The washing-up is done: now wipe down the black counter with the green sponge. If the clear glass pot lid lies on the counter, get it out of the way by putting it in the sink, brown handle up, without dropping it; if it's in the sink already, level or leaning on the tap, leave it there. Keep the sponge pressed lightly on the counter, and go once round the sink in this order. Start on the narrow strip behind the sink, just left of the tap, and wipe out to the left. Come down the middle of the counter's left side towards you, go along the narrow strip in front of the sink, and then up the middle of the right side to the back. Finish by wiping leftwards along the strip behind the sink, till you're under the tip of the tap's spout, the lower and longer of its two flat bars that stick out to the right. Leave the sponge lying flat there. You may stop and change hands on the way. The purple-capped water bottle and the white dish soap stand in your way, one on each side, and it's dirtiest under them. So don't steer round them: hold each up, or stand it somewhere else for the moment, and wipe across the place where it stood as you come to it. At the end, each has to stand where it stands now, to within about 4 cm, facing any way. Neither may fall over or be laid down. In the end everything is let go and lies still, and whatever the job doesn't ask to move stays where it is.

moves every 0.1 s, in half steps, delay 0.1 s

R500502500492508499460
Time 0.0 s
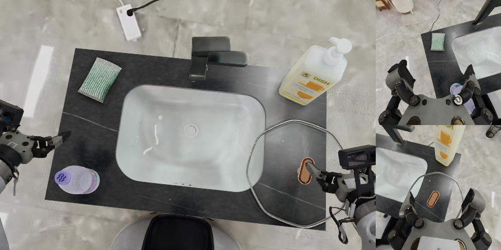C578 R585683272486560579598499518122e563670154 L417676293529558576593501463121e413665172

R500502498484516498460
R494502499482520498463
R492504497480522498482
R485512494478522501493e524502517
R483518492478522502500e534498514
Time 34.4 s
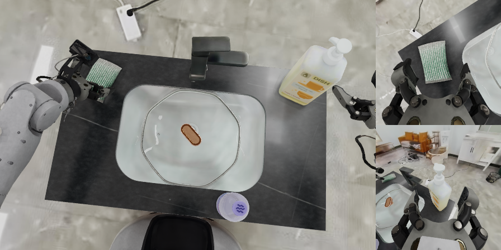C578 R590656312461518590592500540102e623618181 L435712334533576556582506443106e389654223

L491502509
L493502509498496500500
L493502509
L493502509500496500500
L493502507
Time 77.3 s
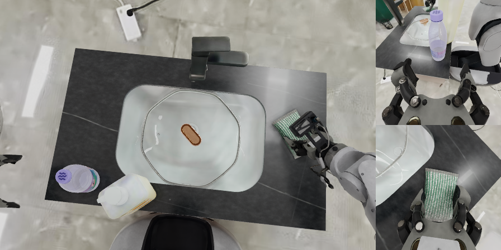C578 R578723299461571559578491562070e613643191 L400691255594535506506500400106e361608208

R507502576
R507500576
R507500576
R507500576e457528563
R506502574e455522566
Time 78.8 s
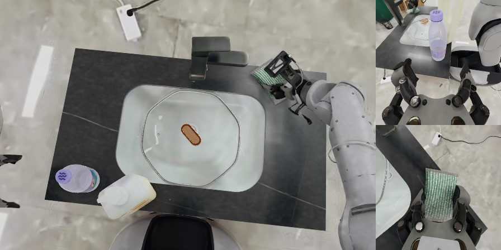C578 R560723337454571554569491572070e588652227 L400691255594535506506500400106e361608208

R428504504500488500490
R452504501500492500490
R460504501498492500490
R462504502498492500490
R460502505500494500490
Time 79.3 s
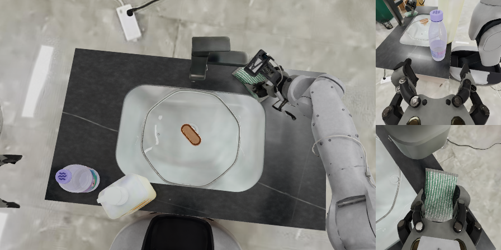C578 R548723338450571550563491577070e583652231 L400691255594535506506500400106e361608208

R466504502500494500490
R478504501
R482504500
R484504502498498500490
R484504502
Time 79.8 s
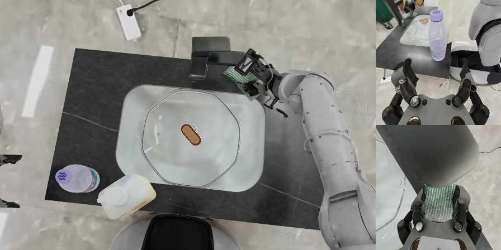C578 R542723339448571548561491578069e580652233 L400691255594535506506500400106e361608208

R486502500500496500490
R486504500e499490508
R486504500e499490510
R492506499
R498504498
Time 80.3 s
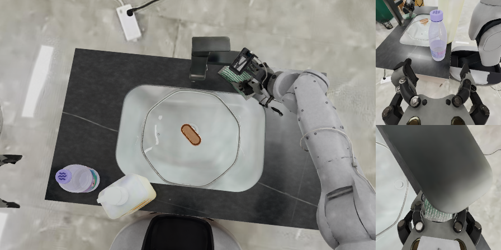C578 R539723339447570548560491579069e579650235 L400691255594535506506500400106e361608208

R498504498
R498504498
R498504498
R500500500
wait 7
R500502500500500500531
R500502500500500500531
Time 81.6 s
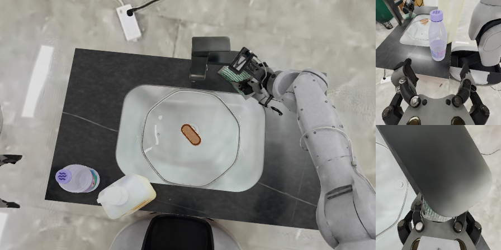C578 R538723339447571548560491580077e578650235 L400691255594535506506500400106e361608208

R500500500500500500522
R498496500502500500505
hold
hold
R504500502
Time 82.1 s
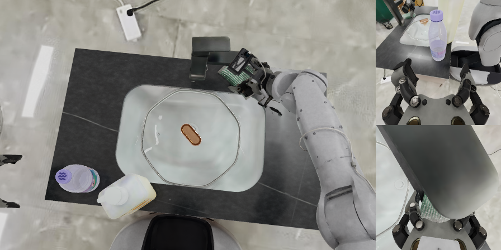C578 R538723339447570548560491580098e579650235 L400691255594535506506500400106e361608208

hold
hold
R513492490
R524488477
R535488468
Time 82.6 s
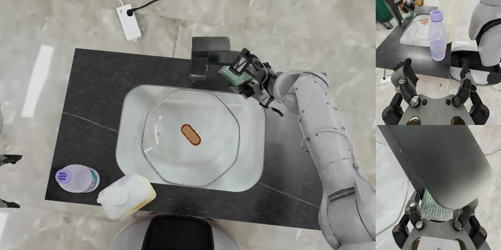C578 R540722338447570548560490579098e582651232 L400691255594535506506500400106e361608208

R536488464
R536480464
R538474463
R536460464
R536450464
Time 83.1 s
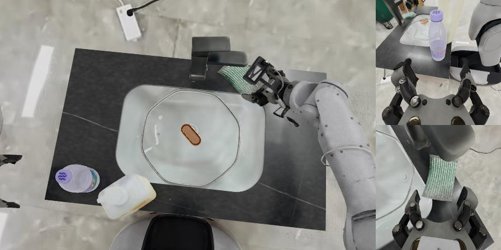C578 R549716329448570548560491579098e593651223 L400691255594535506506500400106e361608208

R518446460502496504500
R501450456503494506500
R478460448503492506500
R464466450505490507500
R456472447503490508500
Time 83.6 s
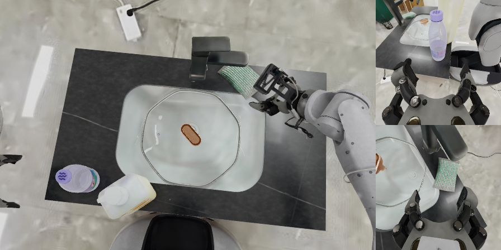C578 R547704318441566547556491582098e603649213 L400691255594535506506500400106e361608208

R456472449503490510500
R454472449503490510500
R456472449503490510500
R454470449503488510500
R454470449503490510500
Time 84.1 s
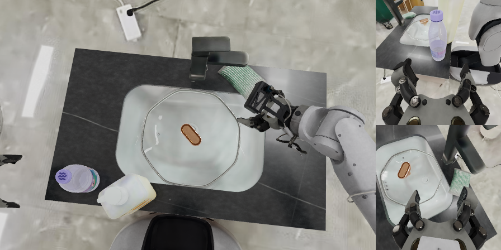C578 R535696306432559543549493587098e607647205 L400691255594535506506500400106e361608208

R454470451503490510500
R452470449503490510500
R454470449503490510500
R454470447503488510500
R454470449503490510500
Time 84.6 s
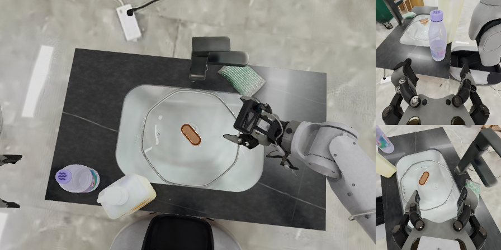C578 R524688294424552539542494591098e610646200 L400691255594535506506500400106e361608208

R454470451503490512500
R452470449501490512500e500508480
R454472449501490510500e498508480
R450470447501490512500
R452468449501490512500
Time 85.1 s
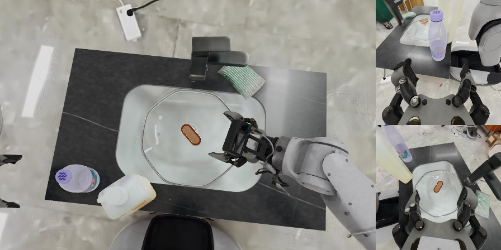C578 R512680282416543533535496594098e610647196 L400691255594535506506500400106e361608208

R454468449501490510500
R452468449501490510500
R452470449501490512500
R452470447501488512500
R452470447501488510500
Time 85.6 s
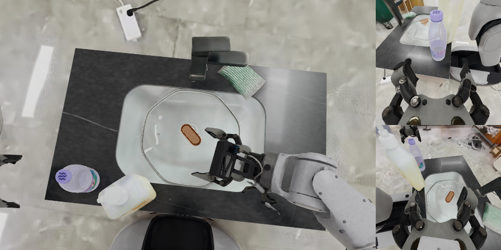C578 R501672270410535527528497596098e610648193 L400691255594535506506500400106e361608208

R450468447501490512500
R450470447499490512500e485522490
R449470445499490512500e483524490
R450466449501490512500
R452468451499490510500
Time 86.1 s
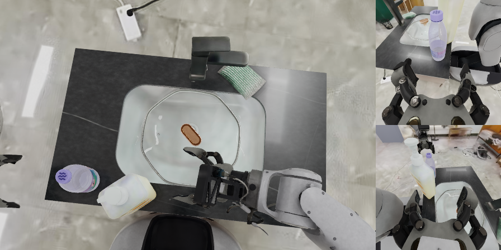C578 R489664258405526520520498598098e608651192 L400691255594535506506500400106e361608208

R470480467499492506500
R475484471499494506500
R473484471499494506500
R472482469499494508500
R479486476501496506500
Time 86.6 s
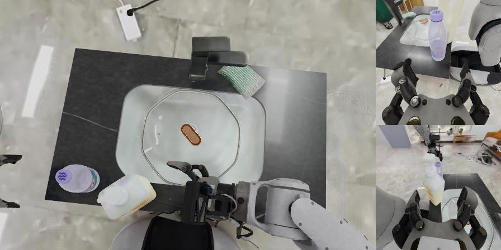C578 R482660250403521514515500599098e605654192 L400691255594535506506500400106e361608208

R482488480
R484490482498496504500
R486492485
R488494487
R491494489500498502500
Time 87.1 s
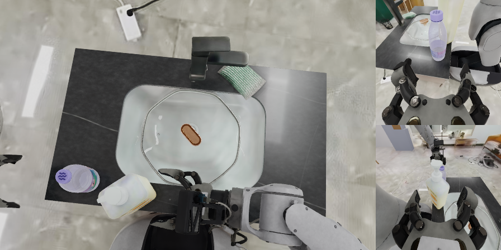C578 R479658247403519513513500599098e604655192 L400691255594535506506500400106e361608208

R491494489
R491494489500496502500
R491494489
R493498493e491510495
R495498494e493508493
